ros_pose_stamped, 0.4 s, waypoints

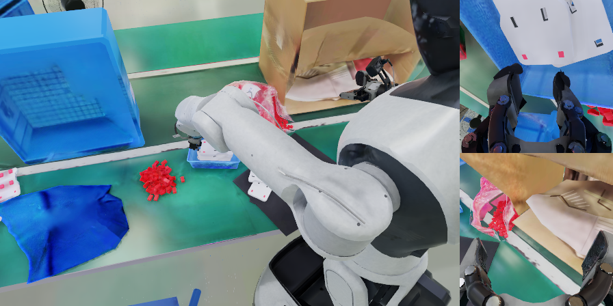R 358 -348 215, 94 24 -24, 25 -97 -1, 120. L 582 159 57, 28 -18 -94, -52 80 -31, 36. Camera -57 514 976, 46 -37 -81, -62 -79 0
right_pose: {position: {x: 0.3582, y: -0.3483, z: 0.2148}, orientation: {x: -0.783, y: -0.095, z: -0.610, w: 0.079}}
right_gripper: {position: 0.1202}
left_pose: {position: {x: 0.5825, y: 0.1590, z: 0.0571}, orientation: {x: -0.289, y: 0.942, z: -0.131, w: 0.109}}
left_gripper: {position: 0.0364}

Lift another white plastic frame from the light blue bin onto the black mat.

left_pose: {position: {x: 0.5809, y: 0.1576, z: 0.0459}, orientation: {x: -0.290, y: 0.941, z: -0.133, w: 0.109}}
left_gripper: {position: 0.0362}
